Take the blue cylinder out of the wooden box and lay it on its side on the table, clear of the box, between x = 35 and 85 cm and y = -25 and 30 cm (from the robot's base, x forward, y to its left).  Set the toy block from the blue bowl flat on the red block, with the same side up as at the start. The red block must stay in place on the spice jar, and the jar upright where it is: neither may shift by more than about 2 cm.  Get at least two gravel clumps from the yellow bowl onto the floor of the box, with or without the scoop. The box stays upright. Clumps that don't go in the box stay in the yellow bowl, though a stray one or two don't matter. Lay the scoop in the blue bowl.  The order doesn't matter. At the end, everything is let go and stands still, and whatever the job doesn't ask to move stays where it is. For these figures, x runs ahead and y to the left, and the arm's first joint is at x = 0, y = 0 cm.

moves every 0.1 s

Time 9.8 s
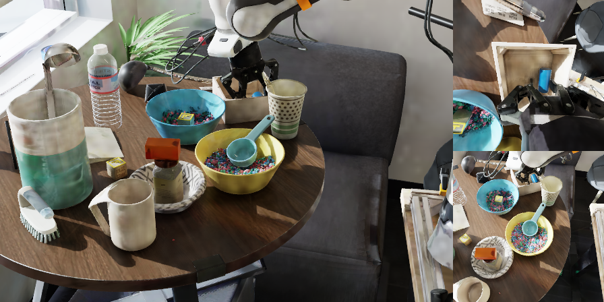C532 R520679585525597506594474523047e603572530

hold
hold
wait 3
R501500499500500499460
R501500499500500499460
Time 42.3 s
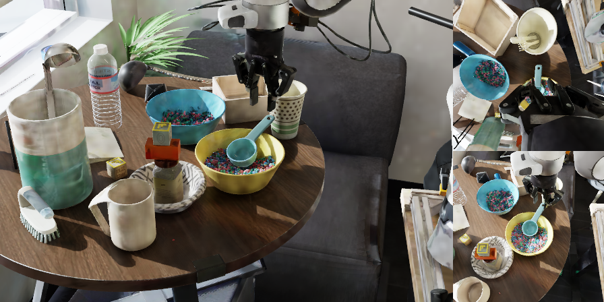C532 R519653535500600501580500440039e637568526

R507525510499496500500
R507524507499496501500
R506520505499496501500
R505517503499497501500
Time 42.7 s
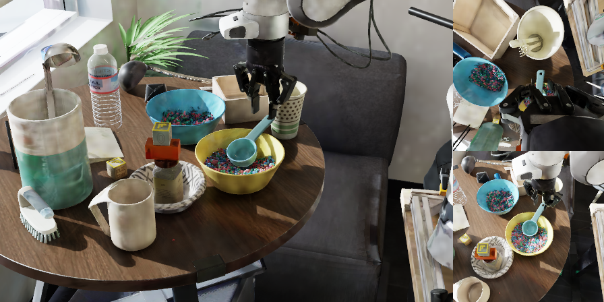C532 R520659537501600500581499441039e636568527

R504514502500497501500
R504514502500497501500
R503514502
R503514501
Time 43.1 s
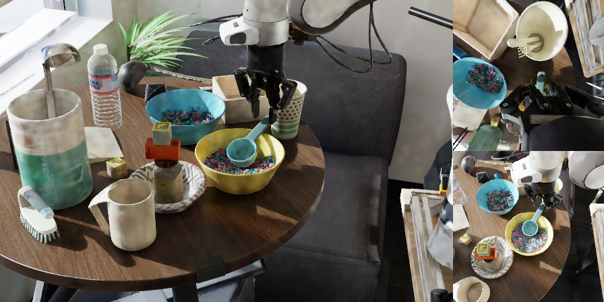C532 R520662537501600501581499441039e636568527

R503512502
R504509502
R504507502
R504505502
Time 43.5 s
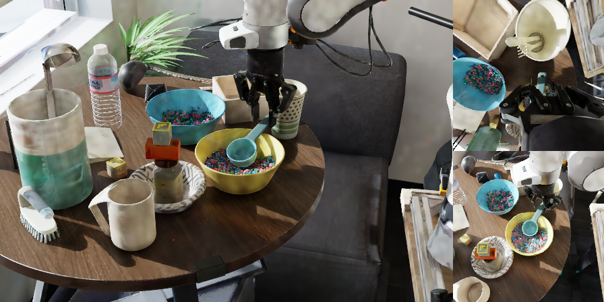C532 R520663537501600501581499441039e635568527

R504504502
R504504502
R504504501
R504502501
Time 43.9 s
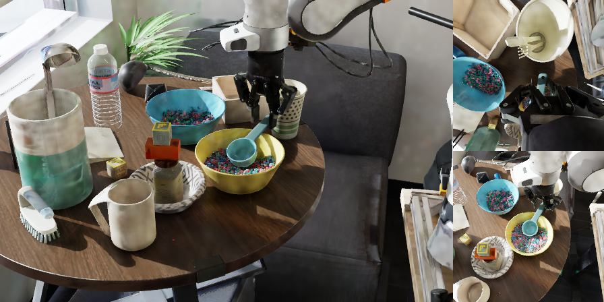C532 R520665538501600501582499443039e635568527

R503500500
R502498500
R502497499
R501498499
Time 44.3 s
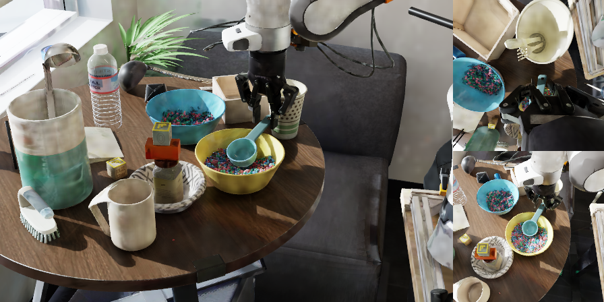C532 R521665538500600500582500443039e636568527

hold
hold
hold
hold
